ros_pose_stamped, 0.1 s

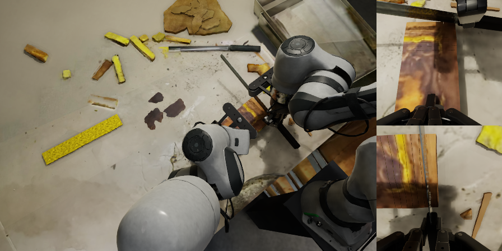R 283 -354 67, -24 0 -97, 0 -100 0, 17. L 342 -202 59, 3 -46 -89, -100 -3 -1, 1. Camera 233 58 943, 24 -19 -95, -61 -79 0
right_pose: {position: {x: 0.2831, y: -0.3540, z: 0.0668}, orientation: {x: 0.993, y: 0.001, z: -0.119, w: 0.001}}
right_gripper: {position: 0.0171}
left_pose: {position: {x: 0.3424, y: -0.2022, z: 0.0589}, orientation: {x: 0.697, y: -0.676, z: 0.175, w: 0.161}}
left_gripper: {position: 0.0009}

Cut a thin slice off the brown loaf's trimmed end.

right_pose: {position: {x: 0.2841, y: -0.3546, z: 0.0625}, orientation: {x: 0.990, y: 0.000, z: -0.141, w: -0.001}}
right_gripper: {position: 0.0000}
left_pose: {position: {x: 0.3536, y: -0.2205, z: 0.0577}, orientation: {x: 0.698, y: -0.670, z: 0.184, w: 0.177}}
left_gripper: {position: 0.0005}
